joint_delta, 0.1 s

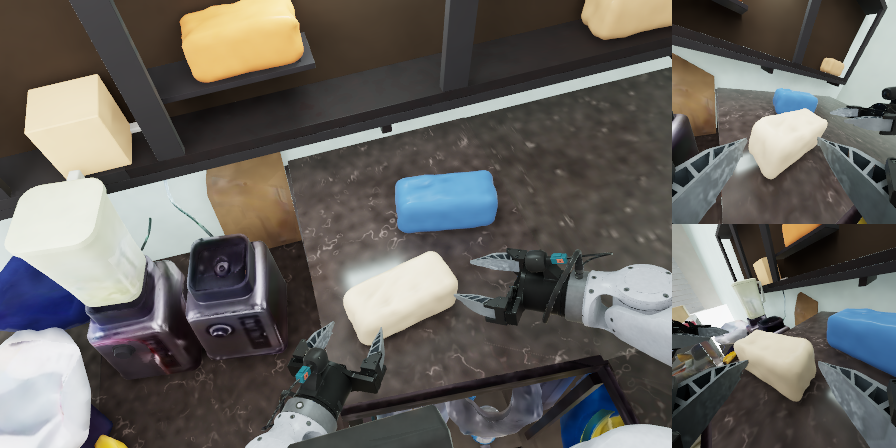R joints 6 8 -44 -110 77 -13 34, 366 -233 114, 59 75 -29, 72 -65 -23, 82. L joints -89 42 146 -137 -45 8 36, 326 -30 114, 78 -56 -27, -50 -82 26, 82. Camera -14 3 876, 59 -6 -81, -23 -97 -10

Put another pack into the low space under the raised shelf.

R494475484513508476488501 L497510502521504493489501
